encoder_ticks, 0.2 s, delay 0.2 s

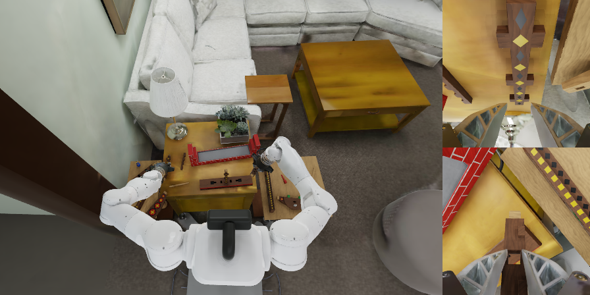R joints -44 -49 38 -78 153 28 -74, 467 -183 136, 7 26 -96, -63 -74 -24, 24. L joints 29 -33 25 -70 81 7 -8, 552 373 54, 71 -5 -70, 7 100 0, 27. Camera -98 8 1389, 50 1 -87, 0 -100 -1
1545,1491,2484,1163,3785,2368,1206,24,2374,1678,2330,1253,2969,2131,1956,27

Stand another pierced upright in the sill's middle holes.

1548,1433,2486,1224,3903,2254,1184,0,2374,1678,2330,1253,2969,2131,1956,26
